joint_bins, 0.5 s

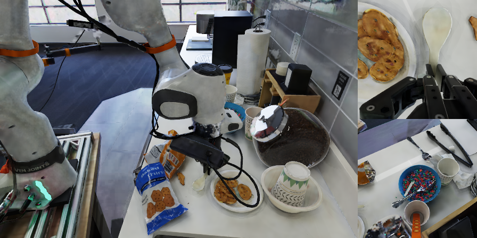R joints -6 19 -1 -144 12 166 -63, 468 -63 33, 5 3 -100, -69 72 -1, 11. Camera 295 -525 557, 15 82 -56, 98 -21 -4

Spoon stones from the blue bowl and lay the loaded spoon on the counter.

135 114 146 128 158 137 158 0
